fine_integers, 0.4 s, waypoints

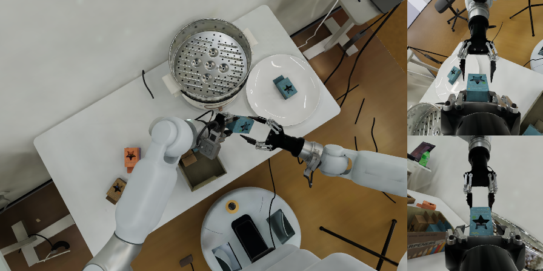R 454 -154 216, 81 58 -6, 53 -68 51, 71. L 479 -119 237, -10 -65 -75, -52 67 -52, 46. Camera 406 39 1059, 11 -6 -99, -52 -86 -1
45432,-15406,21563,-18743,-12315,-21127,7132,47949,-11890,23678,6908,-26139,9391,4616

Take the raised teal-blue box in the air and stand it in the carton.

41727,-21222,20622,-20389,-11065,-20454,7226,48494,-10893,24517,6931,-26095,9379,4238
